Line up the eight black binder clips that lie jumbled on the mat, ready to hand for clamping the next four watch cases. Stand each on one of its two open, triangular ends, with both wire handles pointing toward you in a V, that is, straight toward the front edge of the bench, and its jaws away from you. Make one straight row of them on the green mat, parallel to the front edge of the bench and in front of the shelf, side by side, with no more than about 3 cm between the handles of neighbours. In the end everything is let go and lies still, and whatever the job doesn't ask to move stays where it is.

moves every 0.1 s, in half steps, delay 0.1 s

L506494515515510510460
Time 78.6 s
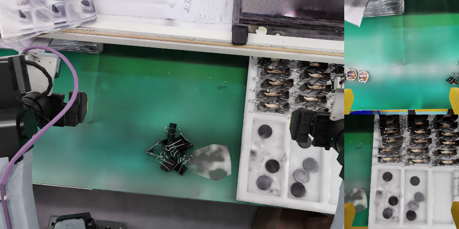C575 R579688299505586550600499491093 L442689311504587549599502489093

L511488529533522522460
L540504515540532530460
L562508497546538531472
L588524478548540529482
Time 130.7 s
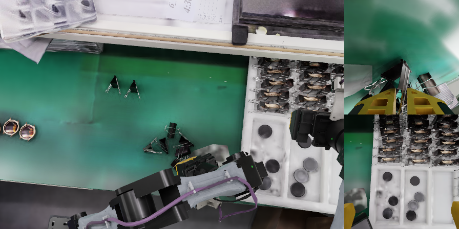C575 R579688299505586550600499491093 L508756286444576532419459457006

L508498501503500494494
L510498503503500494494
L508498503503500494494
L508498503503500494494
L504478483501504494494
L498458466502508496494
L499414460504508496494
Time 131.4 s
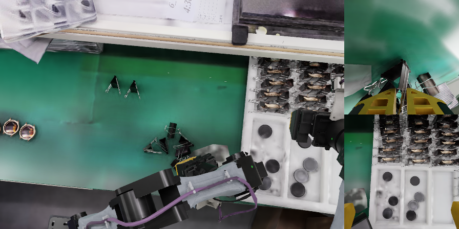C575 R579688299505586550600499491093 L508756285445576533419459458005

L505376455504508496495
L503380494512494482495
L502398534522482467495
L490434552529464456495
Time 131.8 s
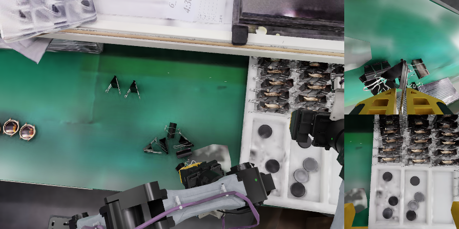C575 R579688299505586550600499491093 L511742282453580538414469460005

L489456562536450449495
L489472562542442447495
L489478558544438447495
L489480558544438445495
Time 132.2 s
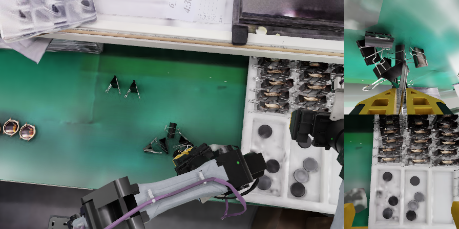C575 R579688299505586550600499491093 L507738290460583538423493436005

L489480560544436443495
L491480561546436442495
L493480563546436442495
L495482563546434442495
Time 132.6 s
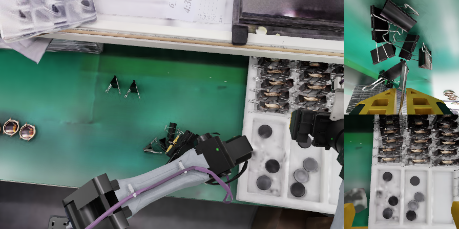C575 R579688299505586550600499491093 L503737297466585541447519418005

L495482565545434440495
L495482565545434440495
L498482567545434438495
L500482568547434438495
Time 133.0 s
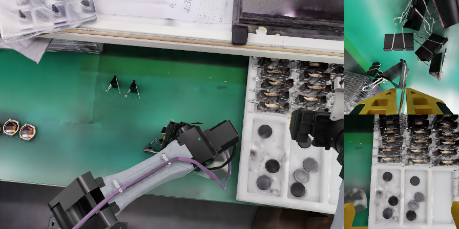C575 R579688299505586550600499491093 L499738304471585545479540411005

L502482570547432438495
L502480570547432436495
L504480572547432436495
L504478572549432434495
